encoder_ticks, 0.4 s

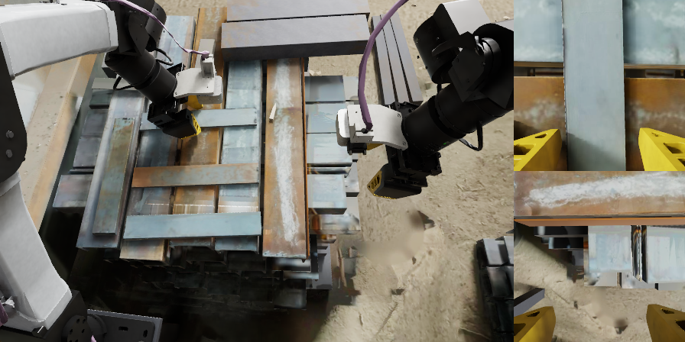R joints 17 96 71 -60 -24 -77, 279 -124 99, -6 41 -91, 100 9 -2, 61. L joints -4 121 84 -50 24 78, 395 182 16, 2 -41 -91, -99 -12 3, 52. Camera 52 -2 554, 41 9 -91, 11 -99 -5
2243,3140,2851,1364,1775,1173,61,1999,3427,3009,1479,2322,2930,52

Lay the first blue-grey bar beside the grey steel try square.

2243,3140,2851,1364,1775,1173,62,2007,3298,2986,1448,2304,2764,84
